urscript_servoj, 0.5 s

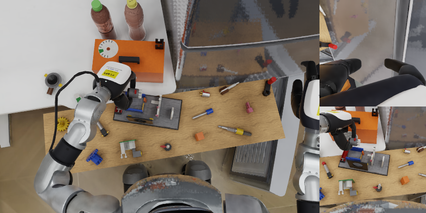R joints 46 -57 -35 -27 -33 8 -19, 318 -361 281, 80 -5 -60, 60 0 80, 42, tips -19 93 191, -20 149 198, -18 100 111, -38 101 107, -57 106 101. L joints -23 53 -27 -18 29 19 -46, 334 105 111, -14 -35 -93, 97 -23 -6, 29, tips 10 98 191, 12 144 195, 12 102 112, 31 108 109, 49 113 101. Camera 117 22 891, 21 -1 -98, -5 -100 0
servoj([0.8038, -0.9879, -0.6105, -0.4626, -0.5758, 0.1355, -0.3301]) # right
rq_move(151) # right
set_thumb([-0.019, 0.093, 0.191]) # right
set_index([-0.020, 0.149, 0.198]) # right
set_middle([-0.018, 0.100, 0.111]) # right
set_ring([-0.038, 0.101, 0.107]) # right
set_little([-0.057, 0.106, 0.101]) # right
servoj([-0.3972, 0.9165, -0.4673, -0.3131, 0.5142, 0.3281, -0.7960]) # left
rq_move(183) # left
set_thumb([0.010, 0.098, 0.191]) # left
set_index([0.012, 0.144, 0.195]) # left
set_middle([0.012, 0.102, 0.112]) # left
set_ring([0.031, 0.108, 0.109]) # left
set_little([0.049, 0.113, 0.101]) # left

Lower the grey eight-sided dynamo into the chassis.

rq_move(157) # right
set_thumb([-0.018, 0.092, 0.192]) # right
set_index([-0.020, 0.150, 0.198]) # right
servoj([-0.4520, 0.7710, -0.6326, -0.3427, 0.6733, 0.4427, -0.8027]) # left
rq_move(255) # left
